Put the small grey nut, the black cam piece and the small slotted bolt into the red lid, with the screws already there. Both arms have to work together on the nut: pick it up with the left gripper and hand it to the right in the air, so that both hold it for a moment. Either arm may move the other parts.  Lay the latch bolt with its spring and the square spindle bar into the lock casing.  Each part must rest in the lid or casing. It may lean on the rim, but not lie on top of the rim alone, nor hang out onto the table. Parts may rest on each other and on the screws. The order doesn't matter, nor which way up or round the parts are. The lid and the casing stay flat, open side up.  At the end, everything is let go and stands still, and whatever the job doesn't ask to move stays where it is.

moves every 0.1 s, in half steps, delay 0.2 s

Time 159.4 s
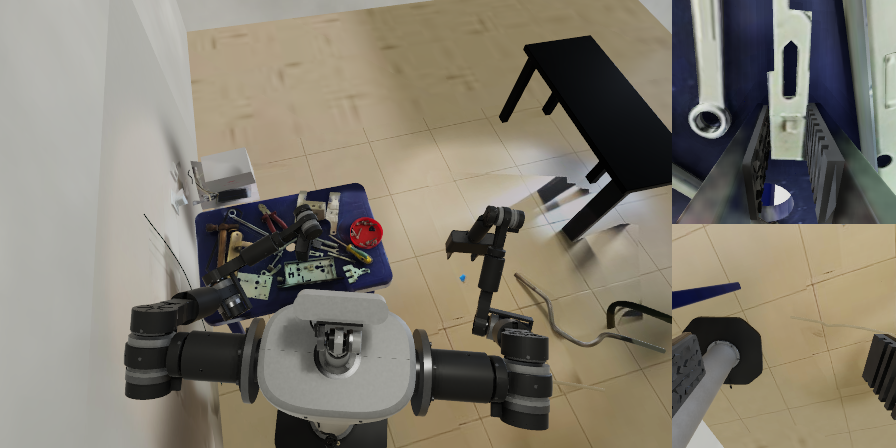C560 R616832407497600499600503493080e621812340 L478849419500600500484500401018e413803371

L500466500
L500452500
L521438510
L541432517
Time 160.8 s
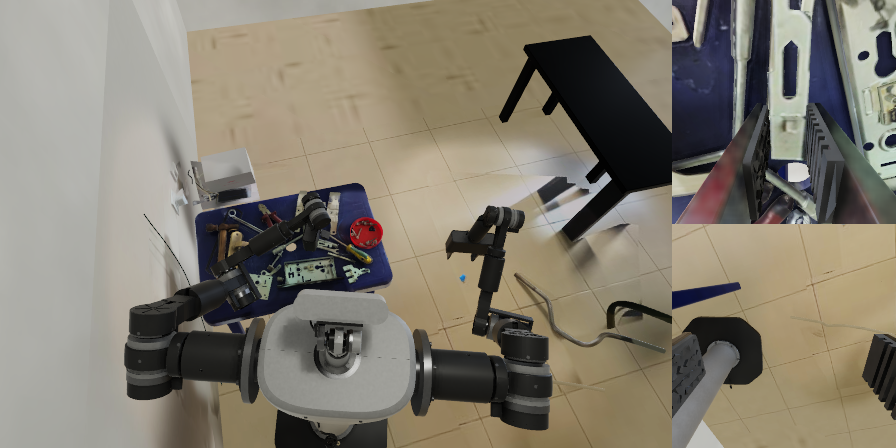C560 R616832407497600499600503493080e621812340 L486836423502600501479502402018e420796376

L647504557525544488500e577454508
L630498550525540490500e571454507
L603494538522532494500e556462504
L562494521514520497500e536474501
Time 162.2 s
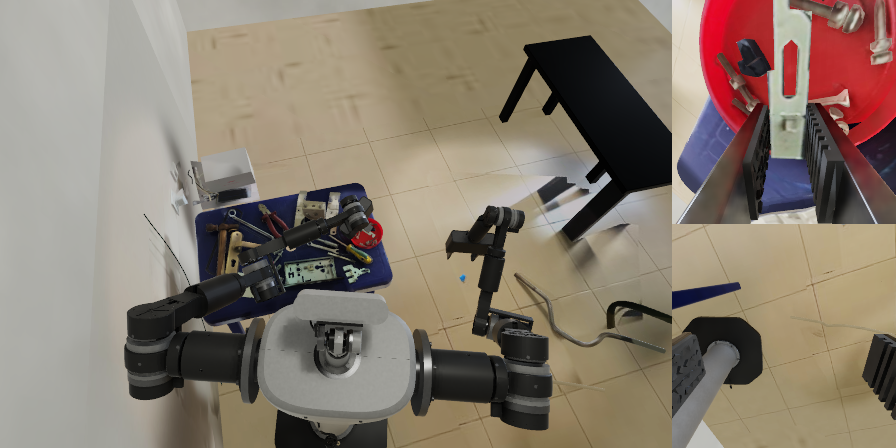C560 R616832407497600499600503493080e621812340 L529839441520595523440530426018e442783379

L498516500
L500520500
L500518498
L498514498
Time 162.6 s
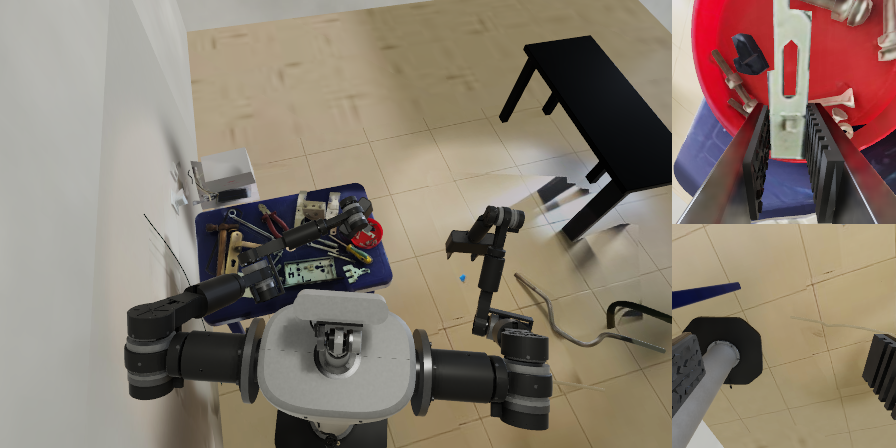C560 R616832407497600499600503493080e621812340 L529841441521595523440531426018e442784379

L500510500
L500508500
L500504500500500500514
L500502498500500500511
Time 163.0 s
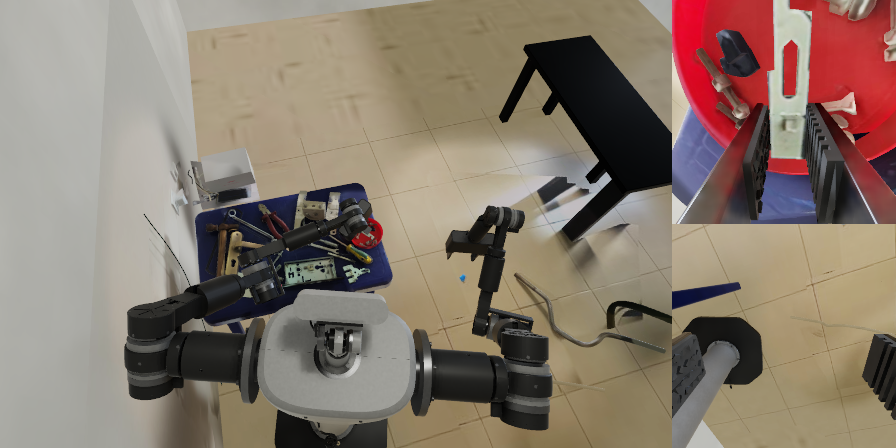C560 R616832407497600499600503493080e621812340 L529844441521595523440531426018e442784378

hold
hold
hold
hold
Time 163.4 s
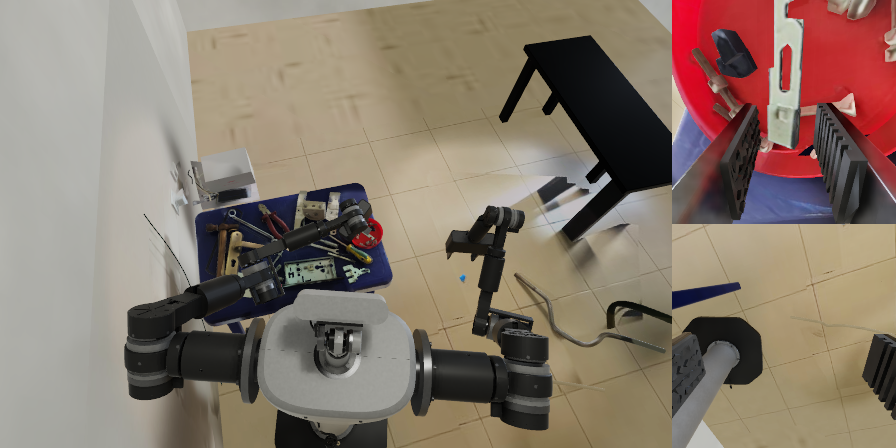C560 R616832407497600499600503493080e621812340 L529844441520595523440531426028e442784378

hold
L500490500
L500480500
L500468502
L500460502
L502462502
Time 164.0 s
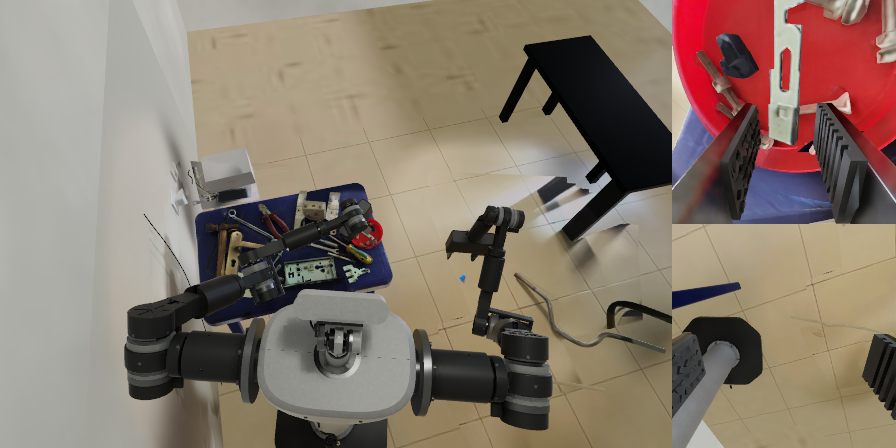C560 R616832407497600499600503493080e621812340 L529842441520595523440530426028e442784378

L502468502
L500482502
L500492502
hold
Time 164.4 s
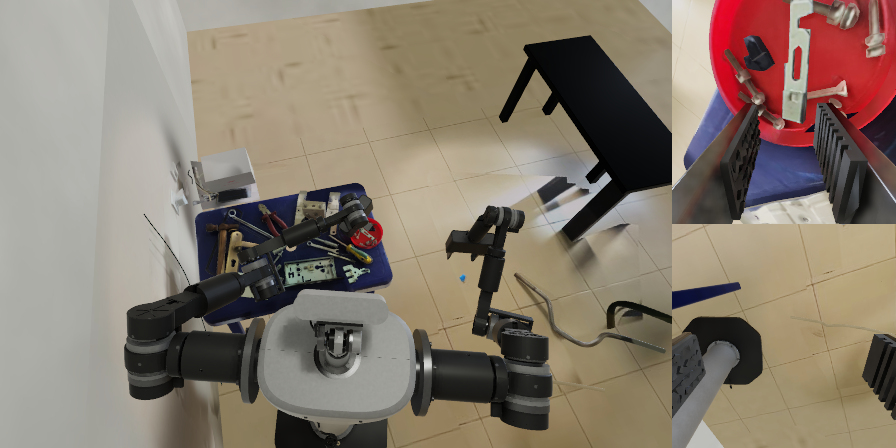C560 R616832407497600499600503493080e621812340 L529836441520595523440530426028e442782380

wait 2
L493504488496496500500e498504498
L479514455484484505500e497514492
L460522419475472512500e497524484
L448524394471466516500e492534479
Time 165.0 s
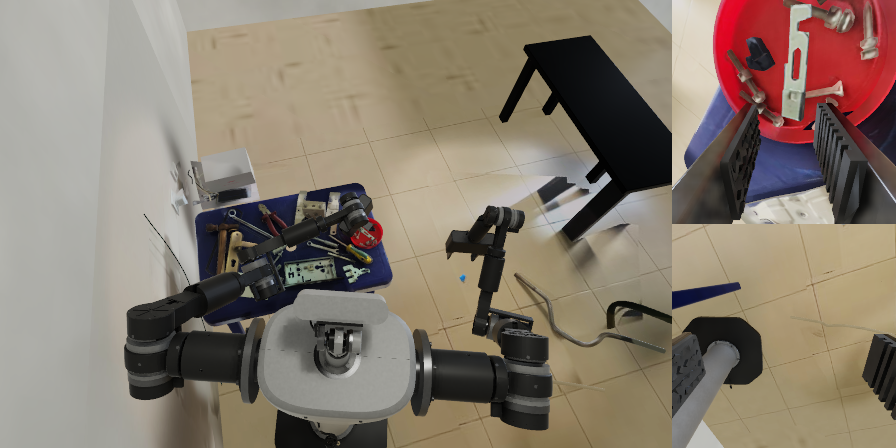C560 R616832407497600499600503493080e621812340 L527835439519596521442528423028e442783380

L442520390471464518500e490538477
L447512406477470518500e492532479
L465506438487482511500e495522484
L488504475494494504500e495512492
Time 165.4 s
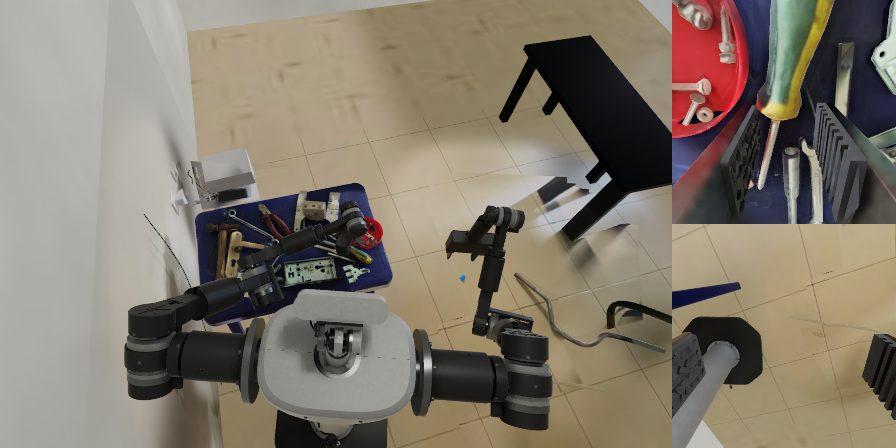C560 R616832407497600499600503493080e621812340 L516839418503600504462505408028e441788376

L498502494
hold
hold
hold
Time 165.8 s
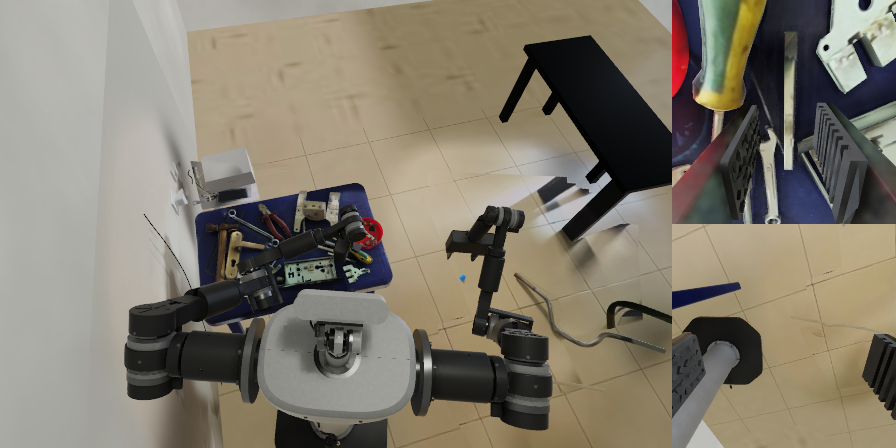C560 R616832407497600499600503493080e621812340 L513840413499600500467499405028e440790374

L498510500500500500491
L496520498500500500491
L496524498
L496524498
L498524498
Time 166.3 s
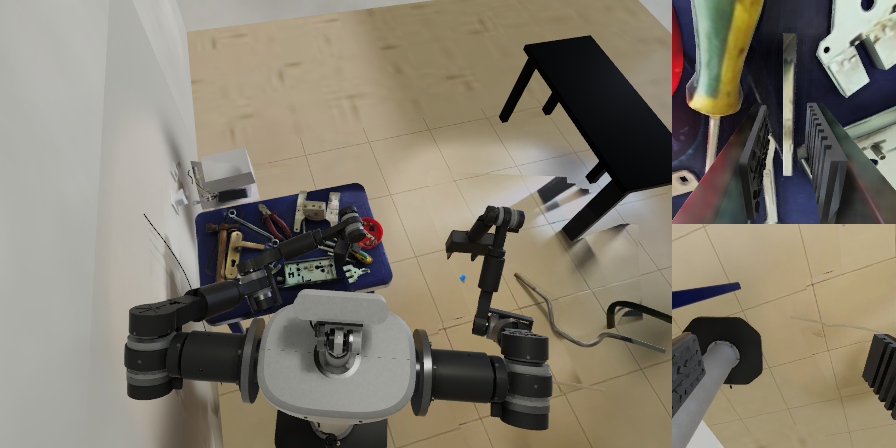C560 R616832407497600499600503493080e621812340 L513841413500600500467499405019e440791374

L500524498
L500520498
L498518498
L498514500
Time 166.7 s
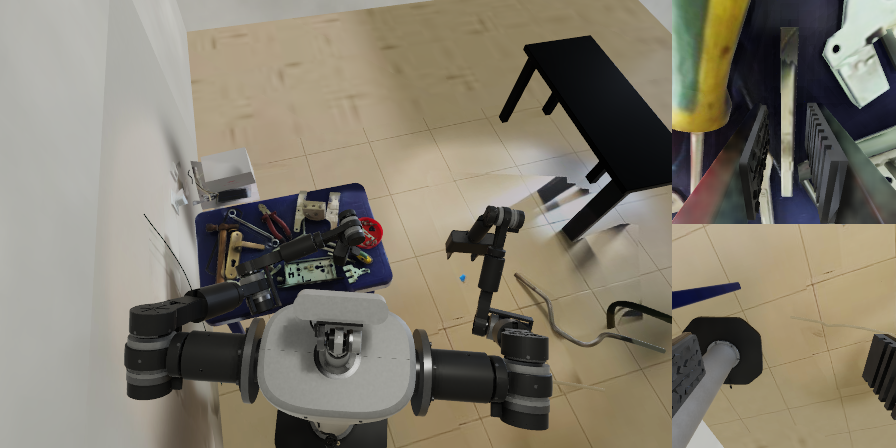C560 R616832407497600499600503493080e621812340 L513846413500600499467499405019e439792373

L498510500
L500504500500500500481
L500502500500500500481
L500500500500500500493
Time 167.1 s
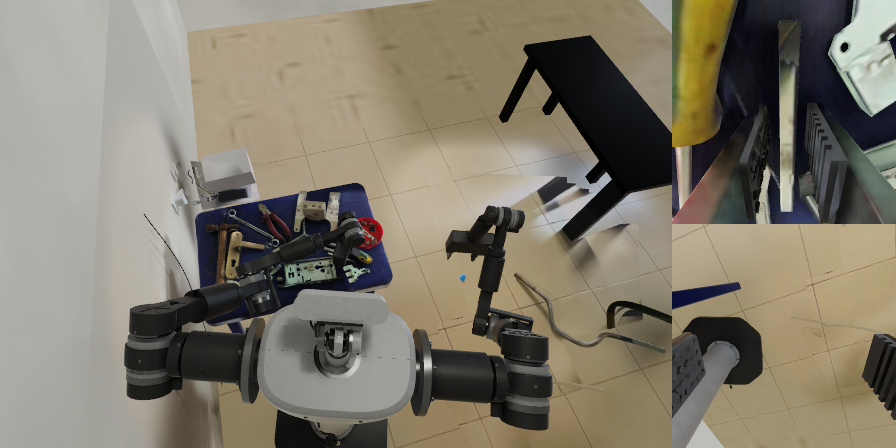C560 R616832407497600499600503493080e621812340 L512849413500600499467499405014e439793373

L500500500500500500493
L500500500500500500493
L500490498
L500480498
L500452500
L502426502
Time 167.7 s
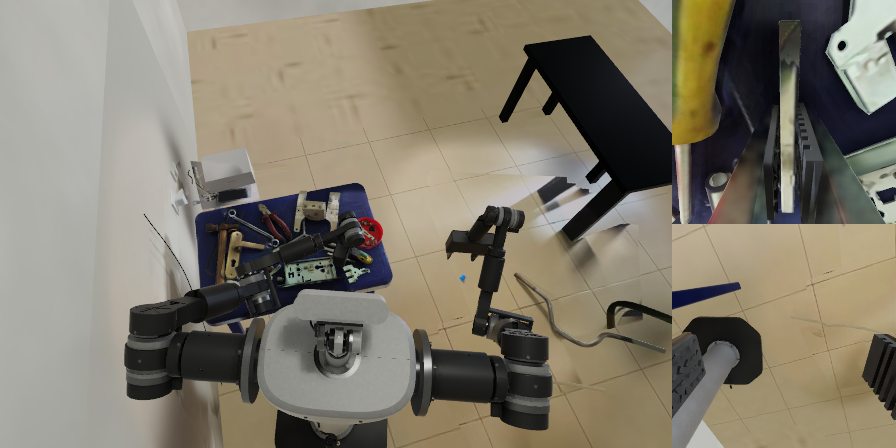C560 R616832407497600499600503493080e621812340 L512848412499600499467499406008e439793373

L504448504
L504482504
hold
hold
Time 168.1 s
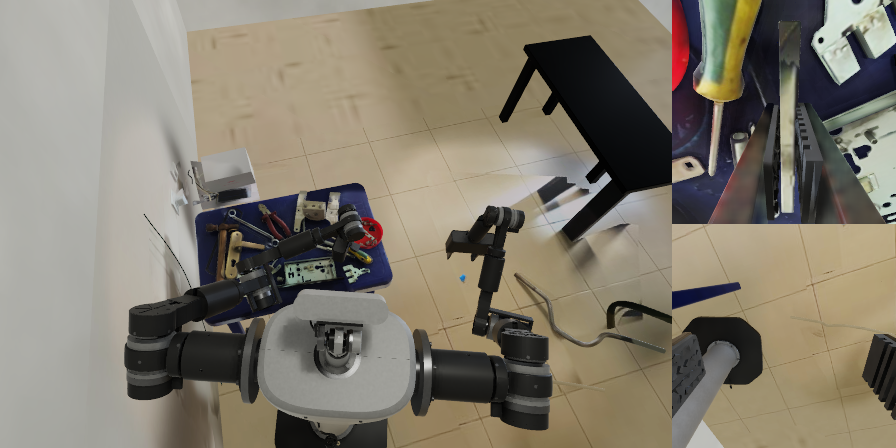C560 R616832407497600499600503493080e621812340 L512838413499600500467500406008e440791375

L491502493500494500493e492512495
L470504472500480500493e478536478
L444506448500464500493e461564459
L423508432500452498493e448580442
L412508426500448498493e443580434
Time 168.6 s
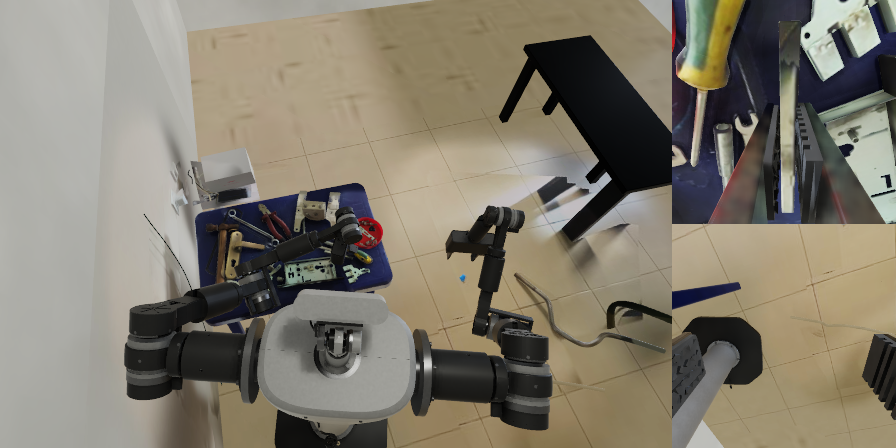C560 R616832407497600499600503493080e621812340 L508837409499600500478500402008e437795372

L417508432498454498493e449566440
L444506454498472498493e467542456
L476504480498490500493e487518481
L496502494
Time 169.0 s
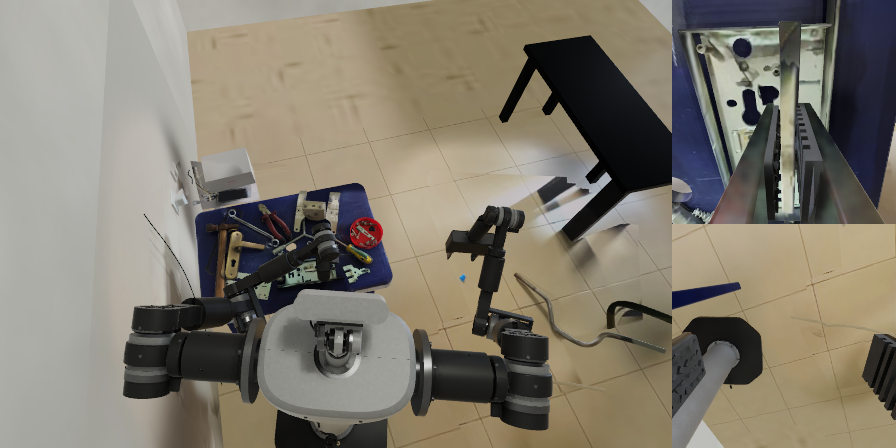C560 R616832407497600499600503493080e621812340 L493838397500600500510500400008e428808361

hold
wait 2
L500508502
L502518506
L502520506
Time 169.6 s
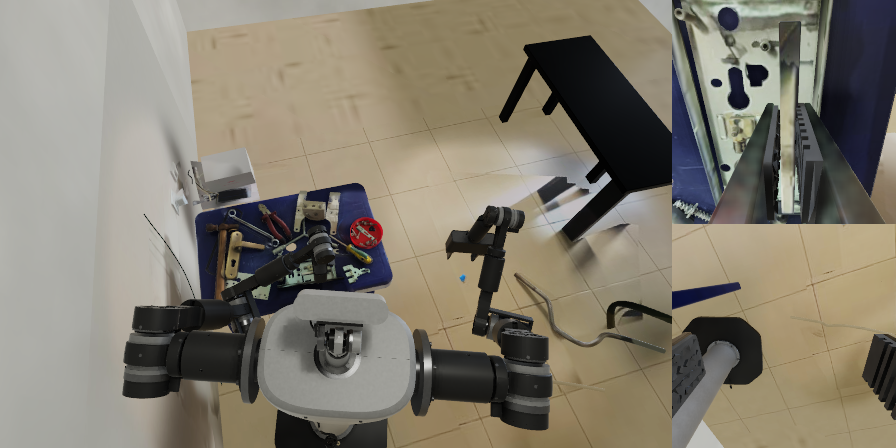C560 R616832407497600499600503493080e621812340 L490839395500600500515500401008e426810359

L500520504
L500522500
L498524500
L498520500
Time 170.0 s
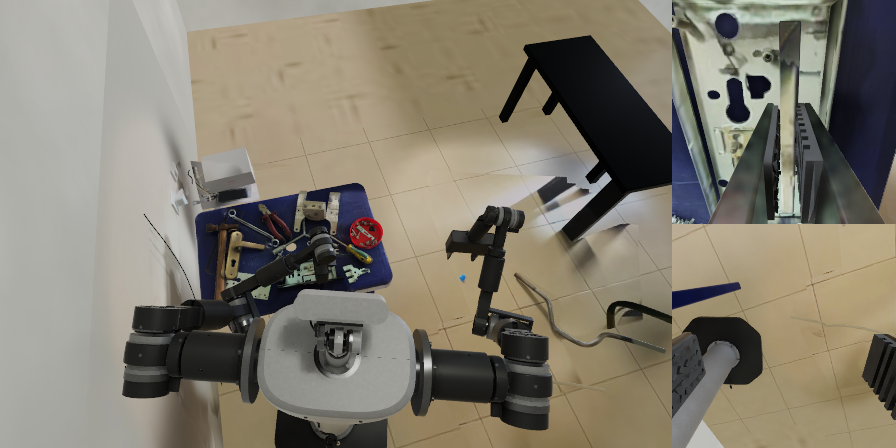C560 R616832407497600499600503493080e621812340 L491842396500600500515500401008e426811359

L498518498
L498512498
L498510500
L500506500500500500514
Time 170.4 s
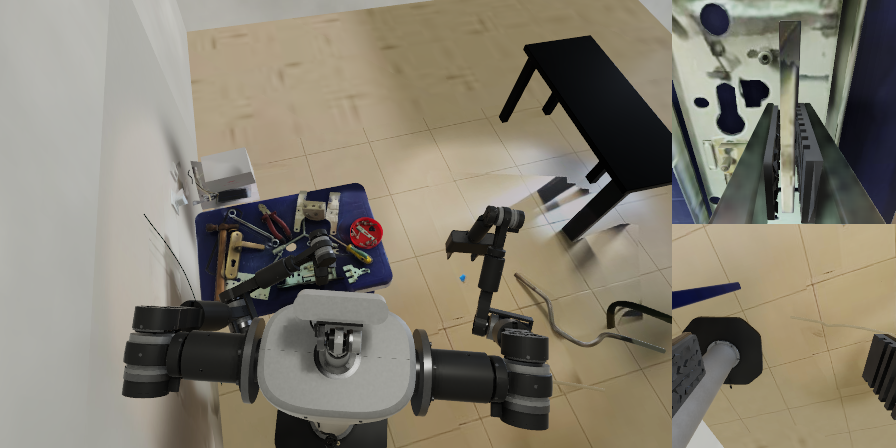C560 R616832407497600499600503493080e621812340 L491846396500600499515499401008e424812358

L500502500500500500508
hold
hold
hold
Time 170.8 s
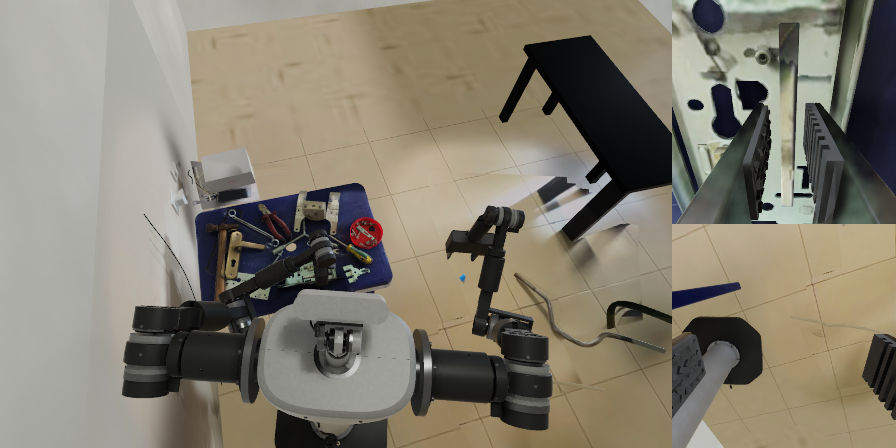C560 R616832407497600499600503493080e621812340 L491847396500600499515499401017e424812357

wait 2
L500490500
L500480500
L502466500
L500456500
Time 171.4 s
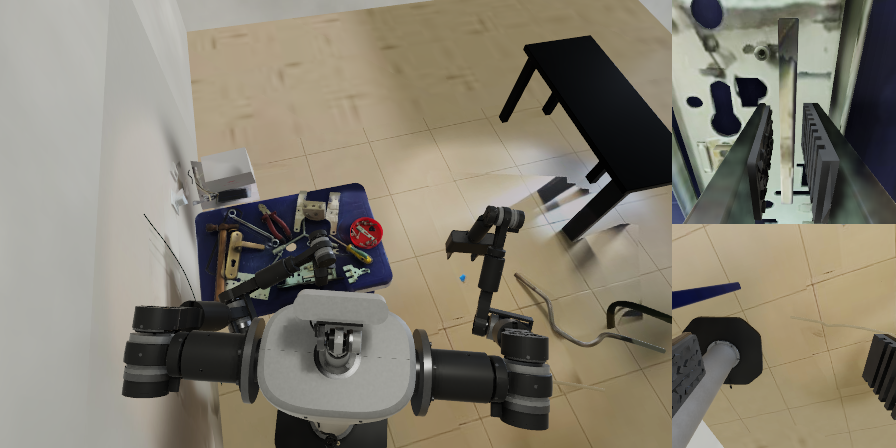C560 R616832407497600499600503493080e621812340 L490847395499600499515499401016e424812358

L502458502502500500517
L504464502502500498516
L502480502500500498505
L502494502
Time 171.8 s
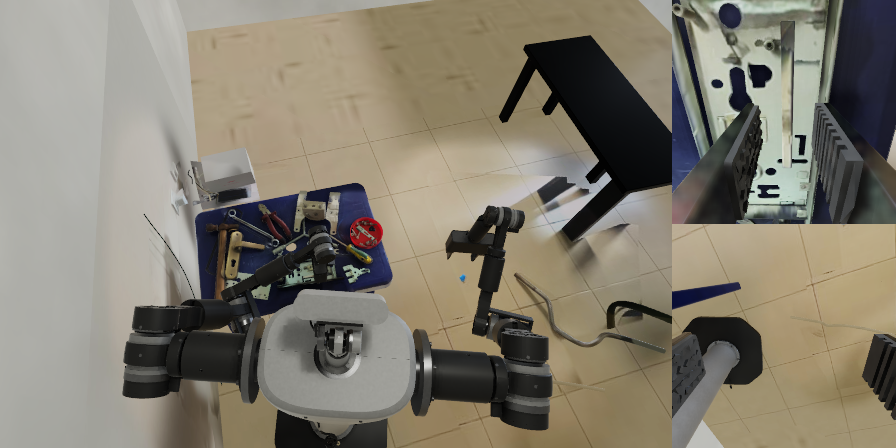C560 R616832407497600499600503493080e621812340 L490839395499600500515500401029e426810359

hold
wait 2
L482500505500490500500e492506495
L437504519500462498500e471520482
L382508531498430498500e445536464
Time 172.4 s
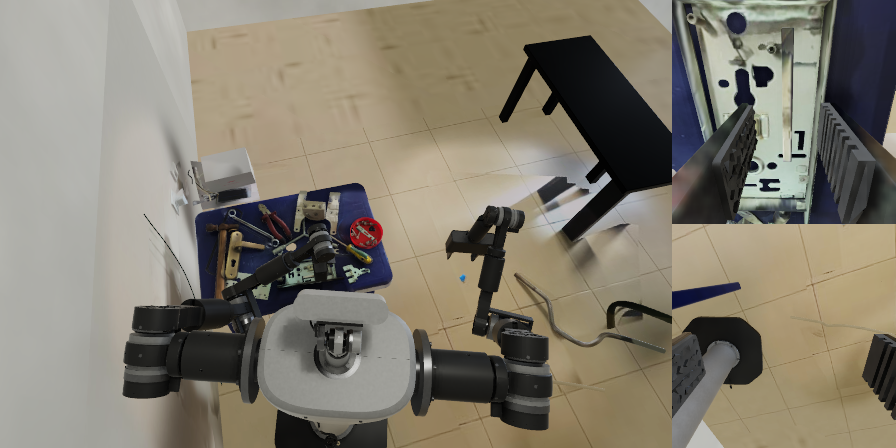C560 R616832407497600499600503493080e621812340 L490837396500600500515500401032e427809360

L336514530498410498500e430544449
L319514521498404500500e426542443
L334514506498416502500e434534449
L388510500500446502500e455522465
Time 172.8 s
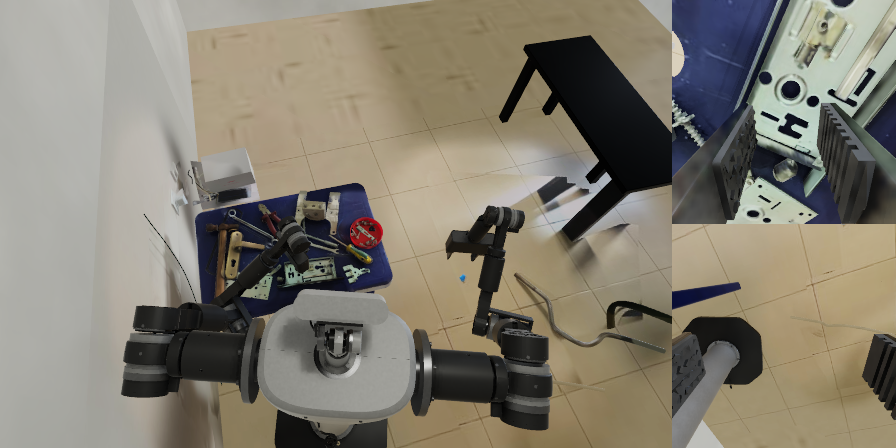C560 R616832407497600499600503493080e621812340 L464838402501600500564499423032e417816353

L452506498500480502500e481510483
L490502497
hold
hold
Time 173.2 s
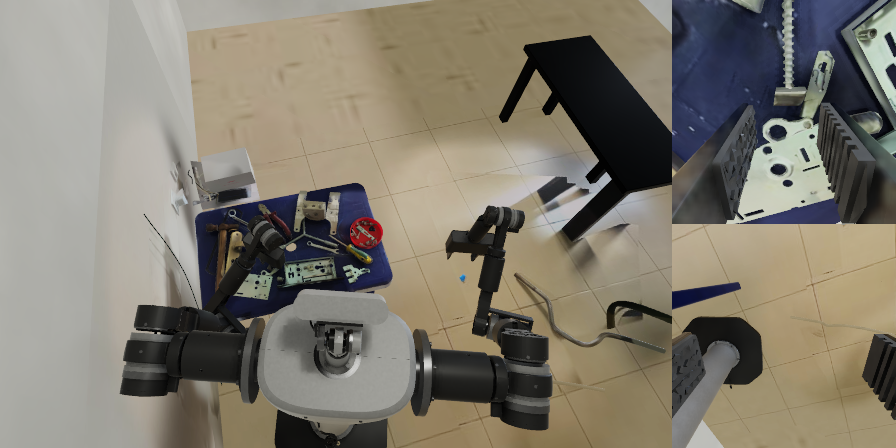C560 R616832407497600499600503493080e621812340 L445839402500600500586500448032e408820346

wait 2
L502508502
L506516504500496500500
L504522502
L504522502500496500500
L500522500
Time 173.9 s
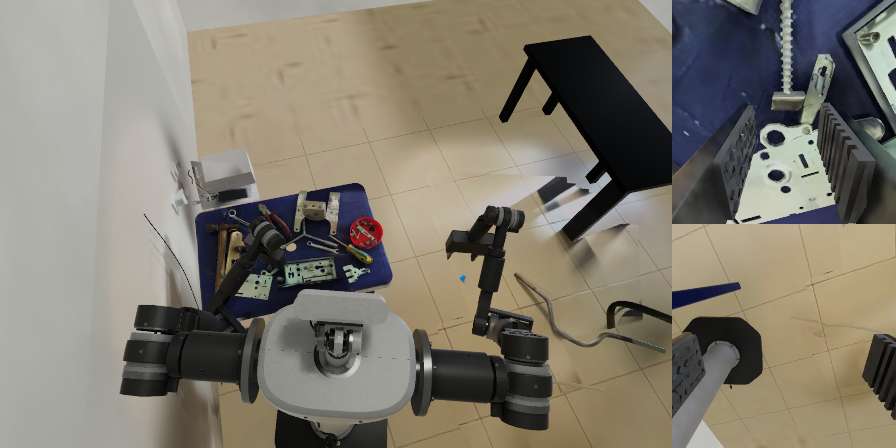C560 R616832407497600499600503493080e621812340 L446841403500600500586500449032e408820346

L500522500
L500522498
L498518498
L498512498
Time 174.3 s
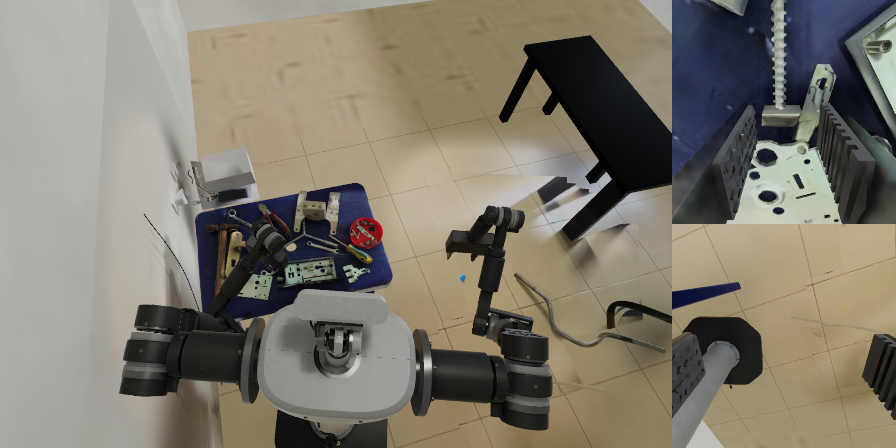C560 R616832407497600499600503493080e621812340 L447846403500600500587500451032e408821344

L500510500
L500506500500500500468
L498502500500500500468
L498500500500500500479
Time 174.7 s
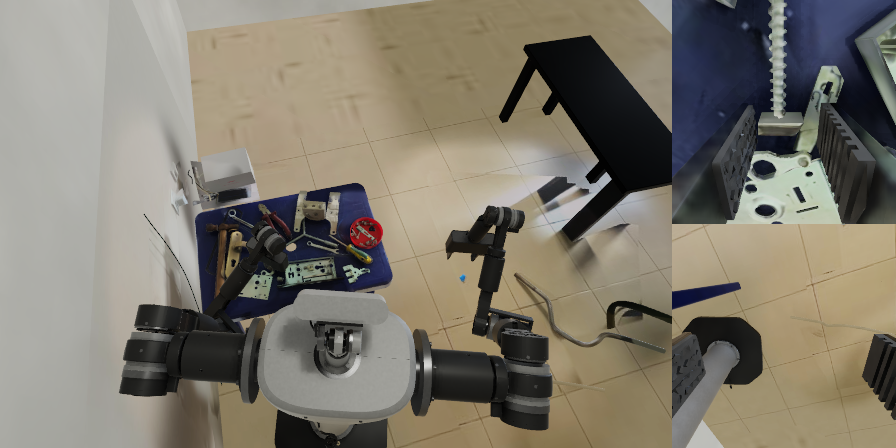C560 R616832407497600499600503493080e621812340 L447848403500600500587500451027e407822342

L500500500500500500480
L500500500500500500480
L502494496
L504488494
L506474494
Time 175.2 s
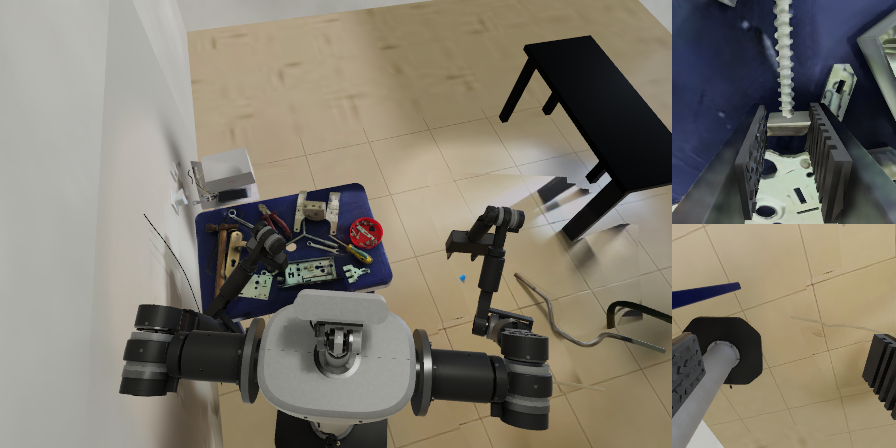C560 R616832407497600499600503493080e621812340 L447848403500600500587500451021e407822342

L504462494
L512454497e512488527
L520450501e518484533
L512470503
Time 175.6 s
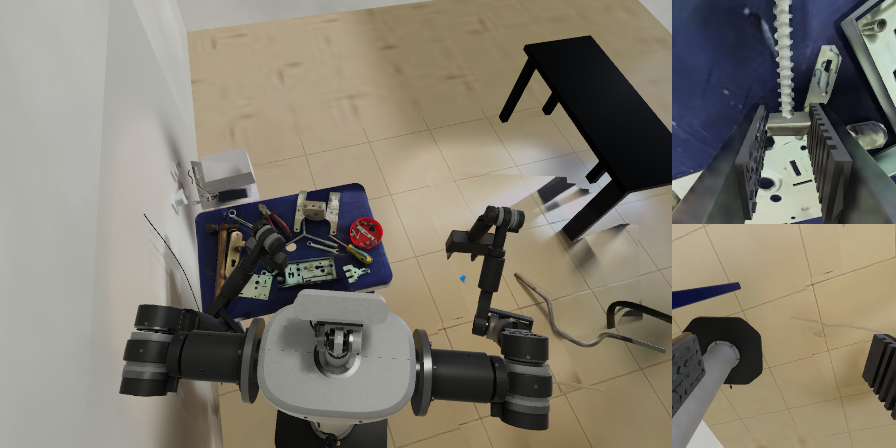C560 R616832407497600499600503493080e621812340 L446844401499600499587500451021e409821343

L506490504
hold
hold
L504500500500508500490e500498504
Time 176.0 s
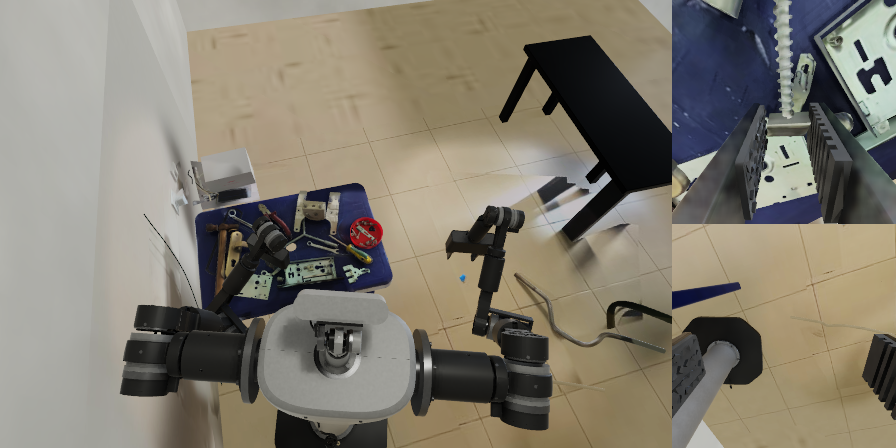C560 R616832407497600499600503493080e621812340 L449838401500600500587500451021e411819347

L514498499500524500490e501496508
L526498496500544500490e501494512
L536498493500560500490e501494514
L541500491502568500490e501492516
L543500489502572500490e499492516
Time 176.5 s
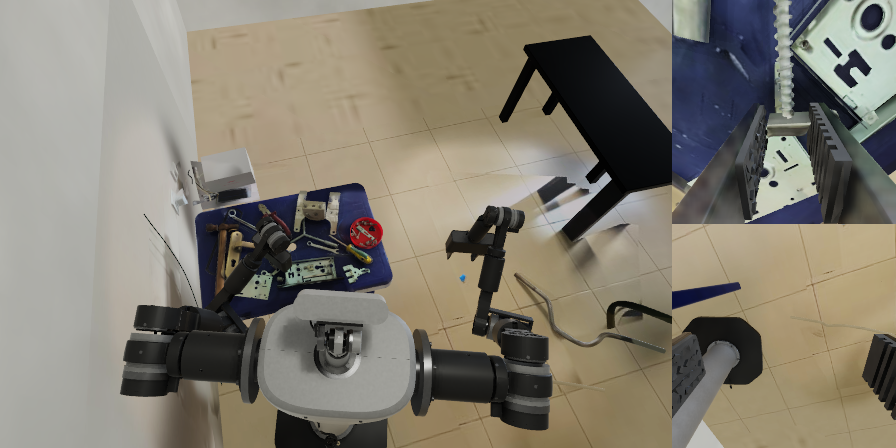C560 R616832407497600499600503493080e621812340 L453837400500600500572499431021e411819349

L541502485500572502490e501492518
L535502487500564502490e501492516
L527502490500548500490e501494512
L516500493500528500490e501496508
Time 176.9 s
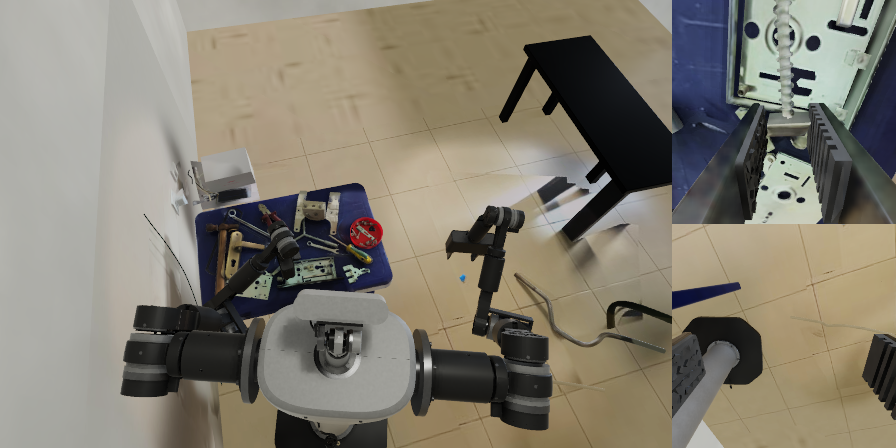C560 R616832407497600499600503493080e621812340 L462838397500600500527500404021e412817352

L506500498500512500490e500498504
hold
hold
hold
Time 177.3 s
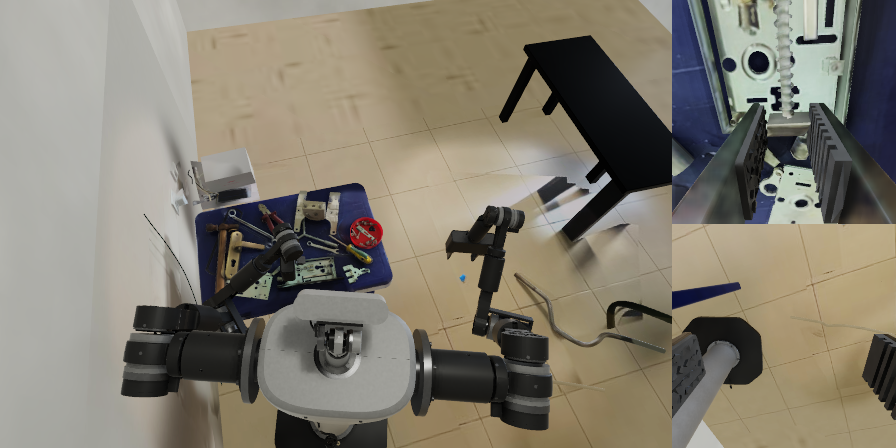C560 R616832407497600499600503493080e621812340 L465838396500600500509500400021e411817353

hold
L498508500
L498516502
L496520502
L498522500
L498522498
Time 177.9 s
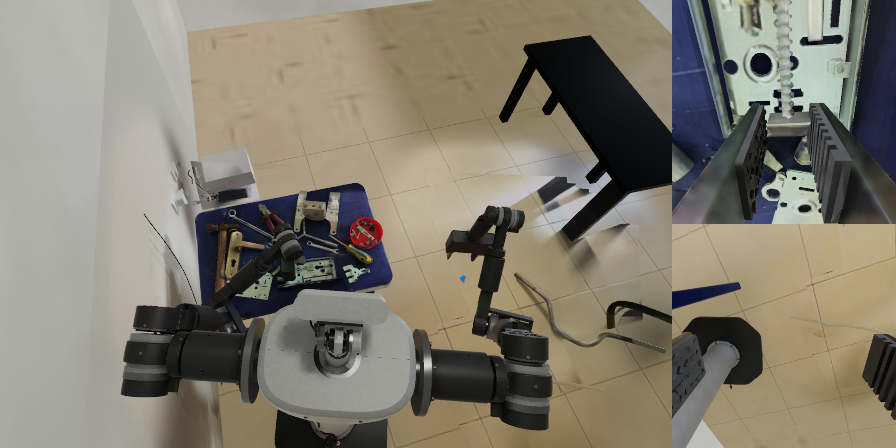C560 R616832407497600499600503493080e621812340 L465840397501600500508500400021e411817353

L498524498
L498522498
L498518498
L500512500
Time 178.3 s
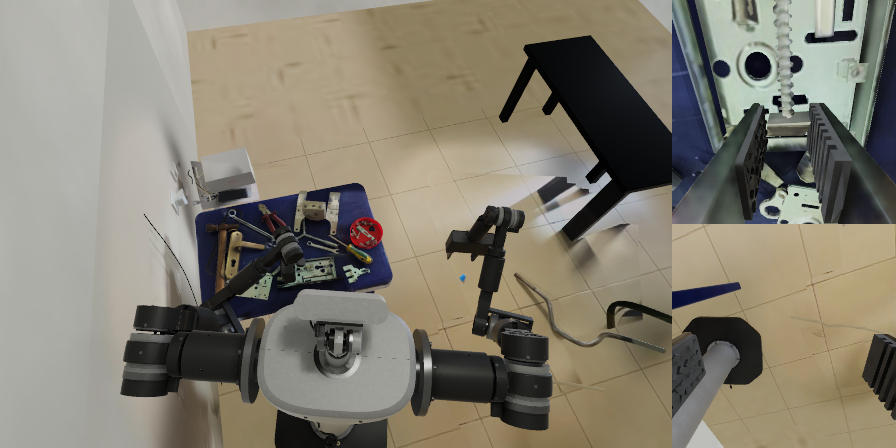C560 R616832407497600499600503493080e621812340 L465843397501600500509500400021e409818351

L500510500
L500506500500500502514
L500502498500500502508
L500500498500500500505
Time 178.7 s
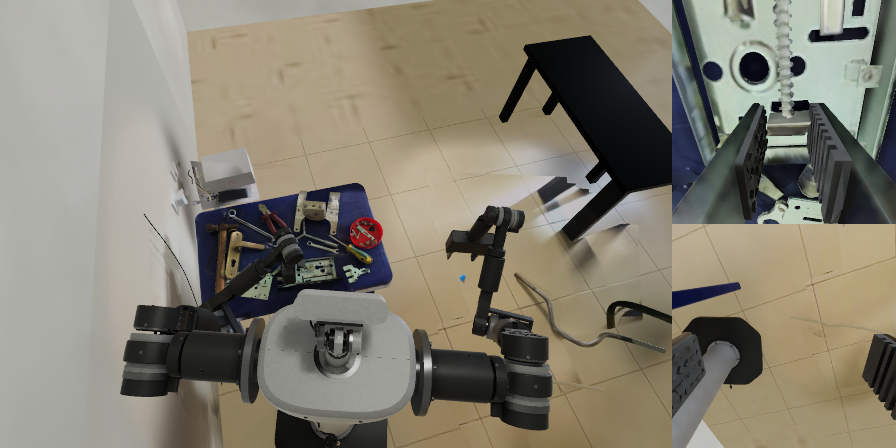C560 R616832407497600499600503493080e621812340 L465846397500600500509500400022e408818350

hold
hold
hold
hold
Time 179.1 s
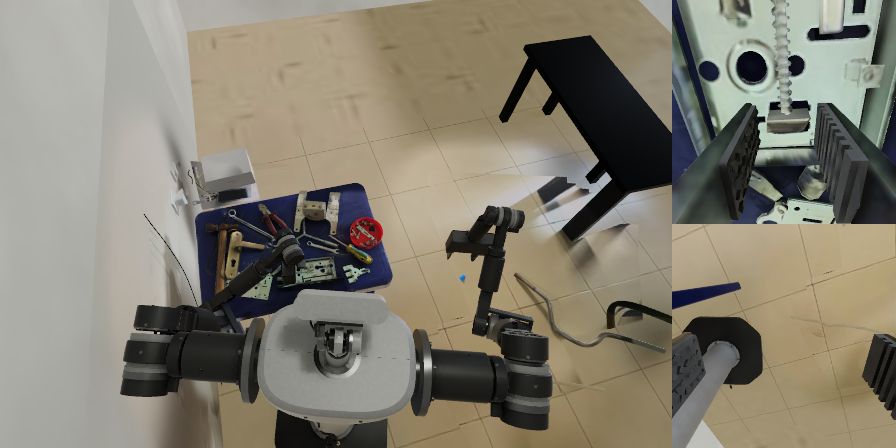C560 R616832407497600499600503493080e621812340 L465847397500600500508500400029e408818350

L500490500
L500480500
L502468502
L502458502
L502460502
L502468504
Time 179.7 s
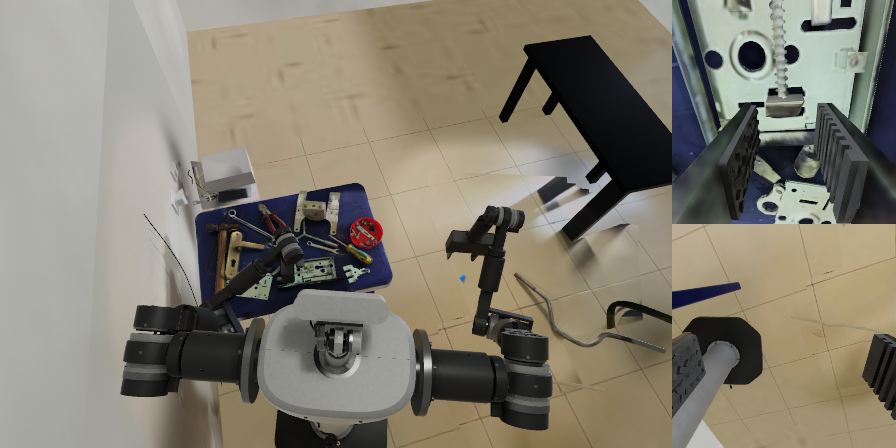C560 R616832407497600499600503493080e621812340 L464843396499600499508499400029e409818352

L502482502
L502494502
hold
hold
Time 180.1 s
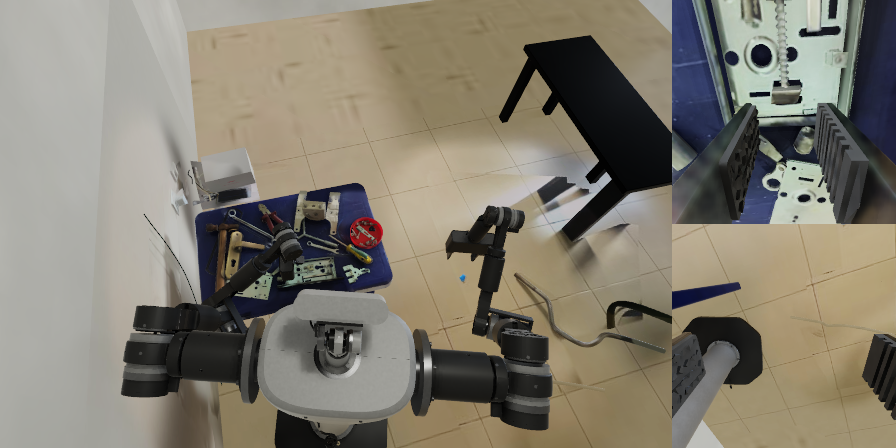C560 R616832407497600499600503493080e621812340 L464838396499600500508500400029e411816354

L496500500500502500500e502502498
L488502497500510502500e501504492
L477506492500520506500e503508484
L471508488499526508500e502512478
L467508484499530508500e504514474
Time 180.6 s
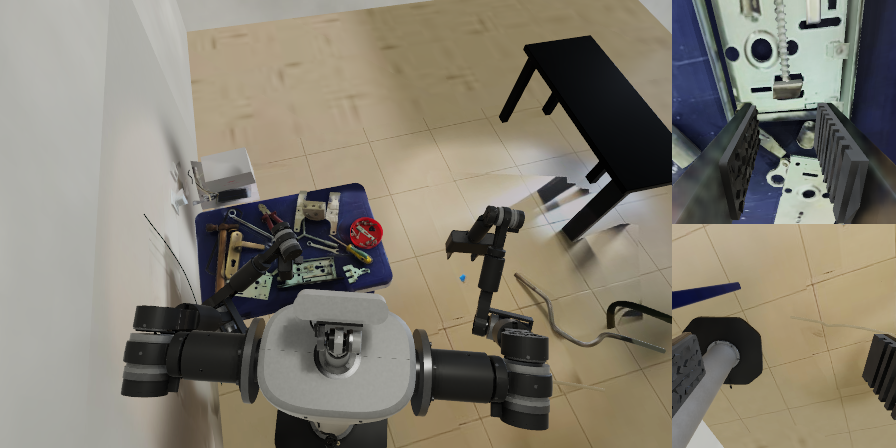C560 R616832407497600499600503493080e621812340 L463837397499600500505500400029e411816353

L465508485499530508500e502514472
L467510482497526508500e502512474
L473508486496522506500e503510480
L483504489496514504500e501506486
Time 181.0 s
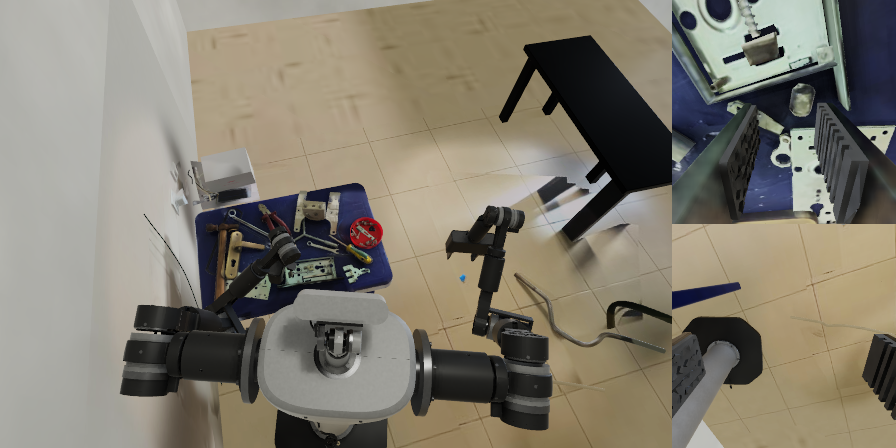C560 R616832407497600499600503493080e621812340 L455839394491600501480499402029e412819348

L494502494e502502496
hold
hold
hold
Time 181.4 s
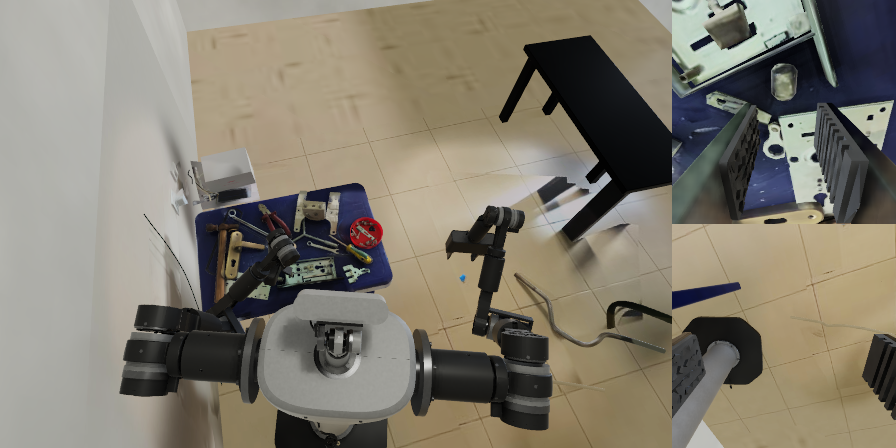C560 R616832407497600499600503493080e621812340 L452839392489599500472496404029e412820345

hold
L500508502
L498518502
L496522502500504500500
L496522500
L496522500
L498524498
